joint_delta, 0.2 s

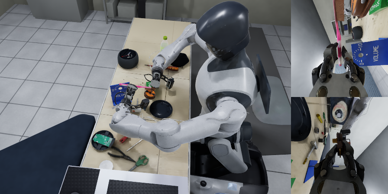R joints -1 -29 -23 -97 -107 40 -46, 364 -78 143, -1 100 7, -18 -7 98, 15. L joints -7 -62 27 -62 81 41 63, 487 -5 207, -12 -99 4, 23 -7 -97, 11. Camera 291 835 1122, 9 -64 -76, -99 -15 1

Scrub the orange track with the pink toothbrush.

R500500500500500500500485 L509492503513509518498489
